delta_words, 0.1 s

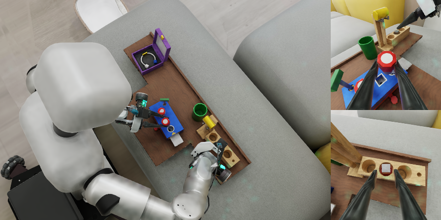R 179 1021 194, 51 64 57, 75 -1 -66, 28. L -5 1000 277, 97 21 -13, -15 10 -98, 26. Camera 1145, 0 95 30, 100 0 0

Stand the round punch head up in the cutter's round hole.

R right 0 L right 12 down 10 near 7 tipnear 8 ccw 7 tipright 3 close 26
